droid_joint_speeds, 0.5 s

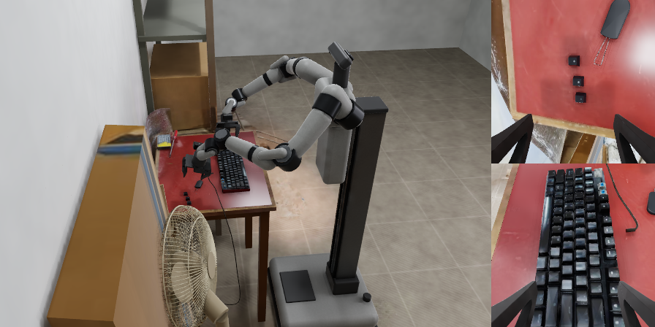R joints -27 70 -43 -80 30 -28 -72, 394 -284 103, -3 77 -64, 100 3 -1, 69. L joints -44 19 -51 -88 -21 44 -56, 563 7 128, 29 -24 -93, -96 -4 -29, 69. Camera 509 1584 1260, -8 -82 -56, -99 10 0

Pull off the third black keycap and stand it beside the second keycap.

[0.00, 0.00, 0.00, 0.00, 0.00, 0.00, 0.00, 0.22, 0.00, 0.00, 0.00, 0.00, 0.00, 0.00, 0.00, 0.23]
